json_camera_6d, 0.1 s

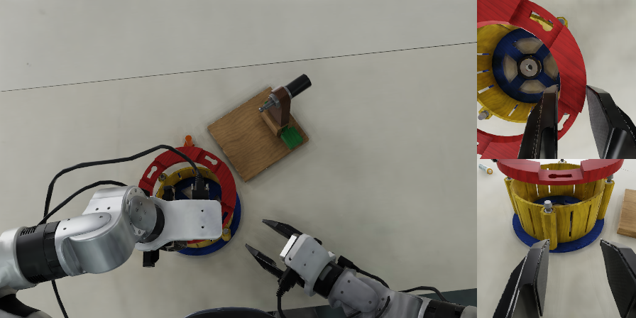R 31 115 861, -79 -45 42, 57 -80 20, 38. L -74 105 817, 33 25 91, 2 96 -27, 21. Camera 919, 0 -26 -97
{"right": {"position": [0.031, 0.115, 0.861], "rotation": [-0.244, -0.400, -0.883, 0.567, -0.798, 0.205], "gripper": 0.038}, "left": {"position": [-0.074, 0.105, 0.817], "rotation": [0.945, -0.108, -0.310, 0.020, 0.961, -0.275], "gripper": 0.021}}

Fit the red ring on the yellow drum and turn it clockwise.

{"right": {"position": [0.022, 0.132, 0.858], "rotation": [-0.223, -0.392, -0.893, 0.553, -0.805, 0.215], "gripper": 0.039}, "left": {"position": [-0.068, 0.116, 0.818], "rotation": [0.942, -0.074, -0.328, -0.020, 0.962, -0.273], "gripper": 0.000}}
